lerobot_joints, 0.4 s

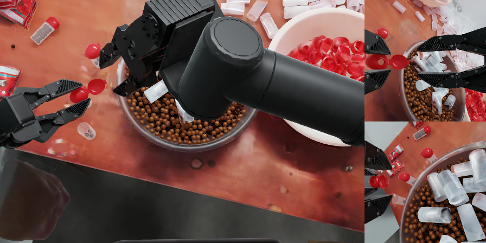R joints -58 -15 69 -101 -167 -38 -68, 416 146 186, 2 51 -86, -82 -49 -31, 42. L joints 32 63 8 -131 19 21 -25, 390 218 164, 56 -57 -60, -82 -46 -32, 27. Camera 149 -2 864, 27 4 -96, 2 -100 -3
{"right_j1.pos": -57.8, "right_j2.pos": -15.4, "right_j3.pos": 68.6, "right_j4.pos": -100.5, "right_j5.pos": -166.6, "right_j6.pos": -37.9, "right_j7.pos": -68.4, "right_grip.pos": 39, "left_j1.pos": 31.8, "left_j2.pos": 63.3, "left_j3.pos": 7.9, "left_j4.pos": -131.4, "left_j5.pos": 18.6, "left_j6.pos": 21.0, "left_j7.pos": -25.3, "left_grip.pos": 25}

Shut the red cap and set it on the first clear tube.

{"right_j1.pos": -54.7, "right_j2.pos": -15.2, "right_j3.pos": 63.6, "right_j4.pos": -88.9, "right_j5.pos": -166.5, "right_j6.pos": -14.0, "right_j7.pos": -62.7, "right_grip.pos": 41, "left_j1.pos": 33.4, "left_j2.pos": 55.5, "left_j3.pos": 7.9, "left_j4.pos": -118.7, "left_j5.pos": 11.8, "left_j6.pos": -3.5, "left_j7.pos": -22.1, "left_grip.pos": 19}
